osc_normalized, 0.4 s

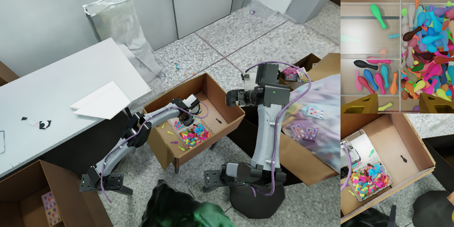R 272 -347 325, 48 2 -88, 2 -100 -1, 93. L 345 -145 -22, 15 -23 -96, -85 -52 -1, 31. Camera -127 -48 988, 46 0 -89, -3 -100 -2

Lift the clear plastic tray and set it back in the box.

[0.000, 0.000, 0.000, 0.000, 0.000, 0.000, -1.00, -0.008, -0.004, -0.336, 0.004, 0.003, -0.012, 0.52]
